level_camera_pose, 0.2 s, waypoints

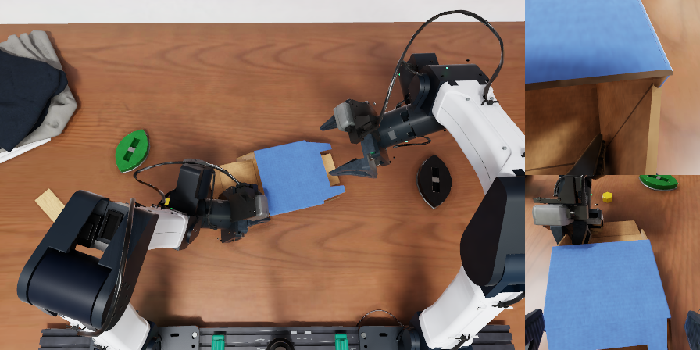R 126 627 279, -84 54 -10, -12 1 99, 87. L 5 774 188, 86 50 8, 10 -1 -99, 11. Camera 795, 0 94 34, 100 0 0
R532657320416554490488501599087 L501693297586550508510499401011

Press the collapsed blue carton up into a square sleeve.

R532657320417554490488501599086 L500694298583555510512499401000
